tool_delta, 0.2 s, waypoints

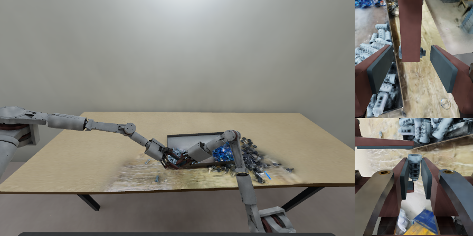R 14 595 390, -64 76 9, 76 65 -11, 15. L 0 592 391, 75 65 -11, -15 0 -99, 48. Base. Head 0 36. Camera 679, 0 59 81, 100 0 0

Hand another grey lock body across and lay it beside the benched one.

R500500500500500500485 L499501507500500500459 B500500500 E500500
